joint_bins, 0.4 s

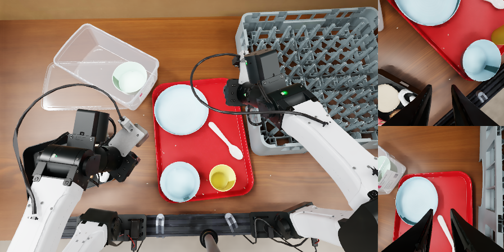R joints 20 88 63 -29 -6 19, 368 -97 167, 50 29 -81, 11 -95 -28, 27. L joints -8 58 45 -63 16 27, 181 176 151, 18 -31 -93, -62 -77 13, 30. Camera 65 29 789, 30 -1 -95, -2 -100 0

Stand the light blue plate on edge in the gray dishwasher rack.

126 162 155 108 116 131 70 85 131 119 153 130 99 81
